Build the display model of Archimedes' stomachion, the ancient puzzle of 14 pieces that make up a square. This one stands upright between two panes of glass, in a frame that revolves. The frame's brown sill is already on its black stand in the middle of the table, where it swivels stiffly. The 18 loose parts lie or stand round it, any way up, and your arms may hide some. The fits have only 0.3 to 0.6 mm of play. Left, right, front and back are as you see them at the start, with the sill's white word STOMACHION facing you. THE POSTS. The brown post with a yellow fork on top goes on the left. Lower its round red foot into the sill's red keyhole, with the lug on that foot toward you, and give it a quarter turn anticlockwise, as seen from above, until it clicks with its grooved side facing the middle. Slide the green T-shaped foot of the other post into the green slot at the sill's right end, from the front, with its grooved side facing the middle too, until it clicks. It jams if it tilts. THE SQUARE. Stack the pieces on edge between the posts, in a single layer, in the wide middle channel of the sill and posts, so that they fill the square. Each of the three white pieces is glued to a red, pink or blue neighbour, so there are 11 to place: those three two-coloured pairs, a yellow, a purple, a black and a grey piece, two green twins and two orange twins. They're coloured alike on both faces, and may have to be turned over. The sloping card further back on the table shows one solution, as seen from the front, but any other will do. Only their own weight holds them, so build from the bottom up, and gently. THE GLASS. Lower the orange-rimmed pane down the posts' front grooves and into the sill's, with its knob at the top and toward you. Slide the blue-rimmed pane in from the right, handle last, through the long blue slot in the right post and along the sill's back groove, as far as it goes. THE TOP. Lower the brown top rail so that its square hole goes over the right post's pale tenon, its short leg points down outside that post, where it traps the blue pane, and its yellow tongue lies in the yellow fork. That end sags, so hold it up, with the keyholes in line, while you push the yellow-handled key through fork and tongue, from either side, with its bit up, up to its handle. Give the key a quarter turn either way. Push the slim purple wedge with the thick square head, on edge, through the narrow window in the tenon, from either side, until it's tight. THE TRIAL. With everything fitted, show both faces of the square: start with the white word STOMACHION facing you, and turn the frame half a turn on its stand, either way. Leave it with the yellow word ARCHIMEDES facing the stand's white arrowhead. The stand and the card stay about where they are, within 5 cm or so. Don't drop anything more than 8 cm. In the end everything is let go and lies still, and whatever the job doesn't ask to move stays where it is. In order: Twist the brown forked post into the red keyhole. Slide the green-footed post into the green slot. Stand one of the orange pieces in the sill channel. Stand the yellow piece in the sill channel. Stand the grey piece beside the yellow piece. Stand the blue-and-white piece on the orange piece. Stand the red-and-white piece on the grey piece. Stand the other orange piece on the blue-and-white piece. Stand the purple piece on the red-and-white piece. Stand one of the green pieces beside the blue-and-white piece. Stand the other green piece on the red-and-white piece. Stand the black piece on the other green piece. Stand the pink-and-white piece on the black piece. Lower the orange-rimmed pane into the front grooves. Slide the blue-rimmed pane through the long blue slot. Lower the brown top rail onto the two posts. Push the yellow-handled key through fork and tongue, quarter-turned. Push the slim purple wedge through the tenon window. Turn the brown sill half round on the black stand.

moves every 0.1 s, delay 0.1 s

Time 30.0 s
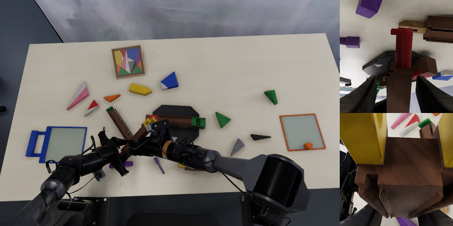C568 R467696303420550532559570540034 L463704300559571539445499584041

hold
hold
hold
L496495499
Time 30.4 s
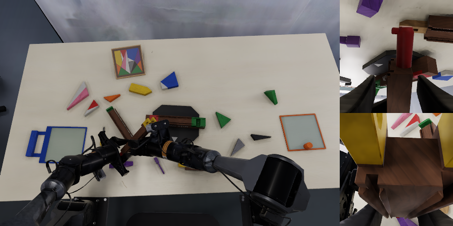C568 R467696303419550532559570540034 L464704300559571539445500583042

L493491497502500500500
L489487494503502501500
L488485492504504503500
L488483491508508508500
